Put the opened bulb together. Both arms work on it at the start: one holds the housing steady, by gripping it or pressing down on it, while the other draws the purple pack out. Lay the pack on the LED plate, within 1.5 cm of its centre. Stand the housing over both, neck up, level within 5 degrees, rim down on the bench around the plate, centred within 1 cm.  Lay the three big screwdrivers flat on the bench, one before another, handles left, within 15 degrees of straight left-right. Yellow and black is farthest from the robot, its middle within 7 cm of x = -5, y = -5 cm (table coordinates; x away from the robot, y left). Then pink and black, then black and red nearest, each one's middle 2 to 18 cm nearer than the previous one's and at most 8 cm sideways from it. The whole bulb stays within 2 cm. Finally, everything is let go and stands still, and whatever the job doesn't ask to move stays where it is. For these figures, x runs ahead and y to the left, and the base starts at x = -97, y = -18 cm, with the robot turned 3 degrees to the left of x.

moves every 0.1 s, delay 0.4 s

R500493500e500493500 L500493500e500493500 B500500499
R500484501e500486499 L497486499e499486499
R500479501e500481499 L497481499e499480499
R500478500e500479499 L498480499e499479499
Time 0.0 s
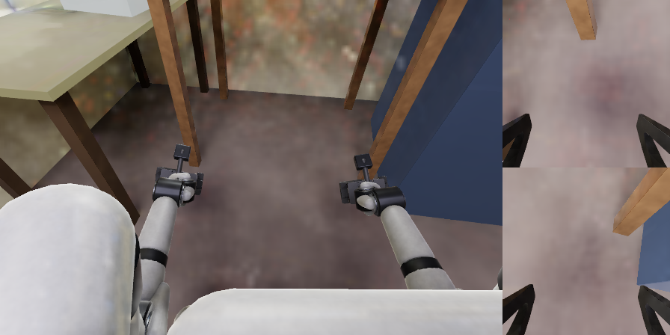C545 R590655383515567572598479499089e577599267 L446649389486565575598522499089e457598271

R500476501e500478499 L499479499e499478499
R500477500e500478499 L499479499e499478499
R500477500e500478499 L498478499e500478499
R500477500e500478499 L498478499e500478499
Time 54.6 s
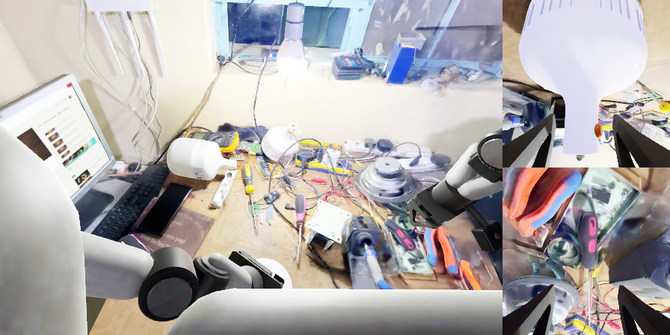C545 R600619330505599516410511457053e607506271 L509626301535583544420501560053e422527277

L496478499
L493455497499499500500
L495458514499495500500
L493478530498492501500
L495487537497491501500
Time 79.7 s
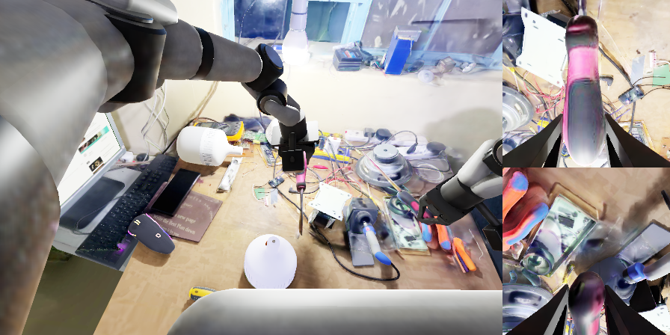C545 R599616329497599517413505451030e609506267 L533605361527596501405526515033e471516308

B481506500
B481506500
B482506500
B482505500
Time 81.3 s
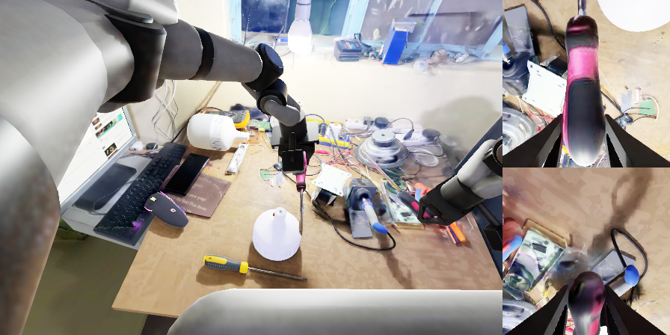C545 R599616329497599517413505451030e609506267 L533605361527596501405526515033e471516308

B482506500
B482506500
B481505500
B481505500
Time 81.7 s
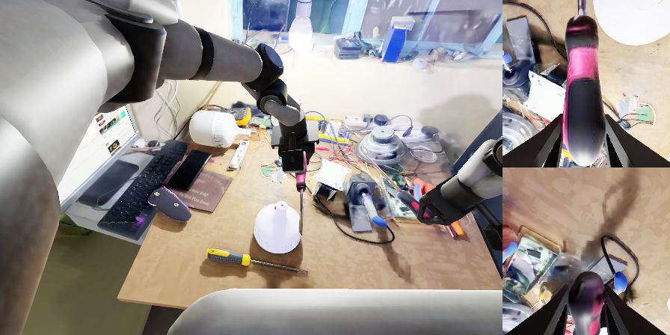C545 R599616329497599517413505451030e609506267 L533605361527596501405526515033e471516308

B481505500
B481506500
B482506500
B482506500
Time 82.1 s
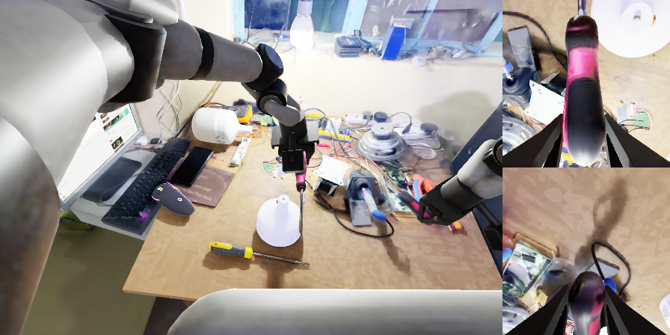C545 R599616329497599517413505451030e609506267 L533605361527596501405526515033e471516308

B482505500
B486504500
B491503500
hold
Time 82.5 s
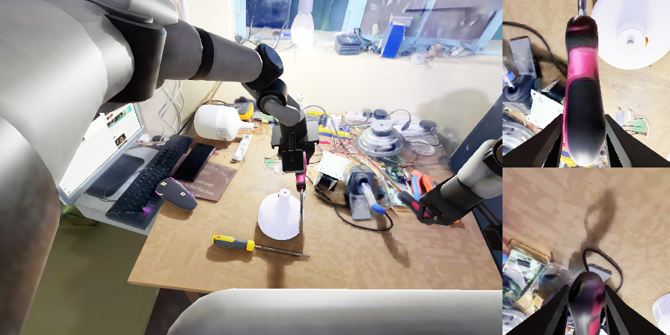C545 R599616329497599517413505451030e609506267 L533605361527596501405526515033e471516308

hold
hold
hold
R497500498499508500490 L494500494499492500490
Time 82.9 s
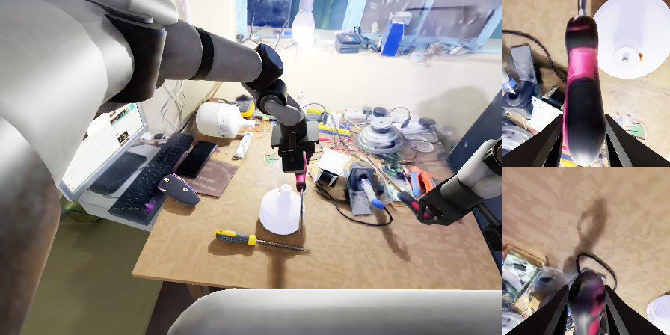C545 R599616329497599517413505451030e609506267 L533605361527596501405526515033e470516307

R494500496498516500490 L488500487498485500490
R490499495498519501490 L482500485499482501490
R490498497499519501490 L481497488499481501490
R491499496498519501490 L483497487499481501490
R492499495498519501490 L483498488499481501490
R491499496498519501490 L483498486499482501490
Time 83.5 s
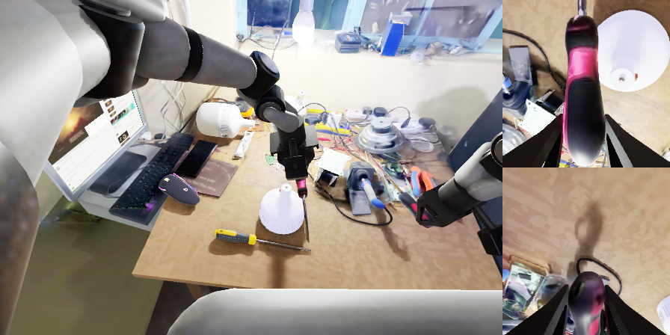C545 R597617327500599515404505471030e610506266 L529606355526596503404526495033e464512304

R491499496499519501490 L484498486499482501490
R491498499499519501490 L484498486498482501490
R491498497499519501490 L484498486498482501490
R492498498499520500490 L483499486499481501490
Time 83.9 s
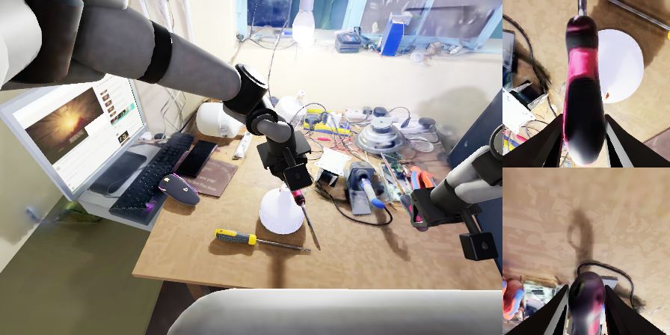C545 R594617324503599511400504498030e610506265 L522606349524597508408525469033e457506299

R491498496499520501490 L484499486499481501490
R492499496498519501490 L485498486499482501490
R492500495498519500490 L486497487499482500490
R492500495498520500490 L486498487499482500490
